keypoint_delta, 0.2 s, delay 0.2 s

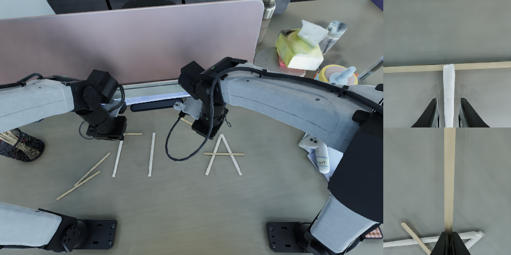R 48 488 229, -2 100 2, 52 0 86, 4. L -252 522 223, 0 100 0, 100 0 -2, 19. Camera 554, 0 90 44, 100 1 0

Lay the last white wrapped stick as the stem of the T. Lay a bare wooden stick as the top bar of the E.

R446522504517500496498500494 L497477502503501501494501501
